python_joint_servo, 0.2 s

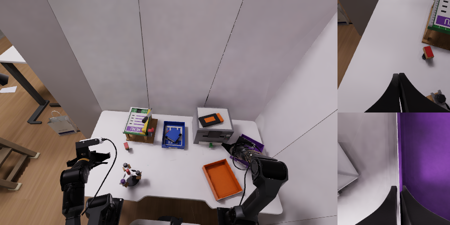R joints -3 106 -44 -76 17 99, 367 -374 36, 43 -25 -87, -51 -86 -1, 3. L joints 18 34 -40 0 55 0, 180 361 281, 67 22 -71, 31 -95 -1, 0. Camera -99 12 972, 62 4 -79, 8 -100 2
right.servo_j([-0.051, 1.855, -0.775, -1.325, 0.299, 1.724])
right.gripper.move(0.003)
left.servo_j([0.310, 0.589, -0.696, 0.003, 0.960, 0.002])
left.gripper.move(0.000)

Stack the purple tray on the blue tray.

right.servo_j([-0.044, 1.765, -0.810, -0.975, 0.357, 1.366])
right.gripper.move(0.000)
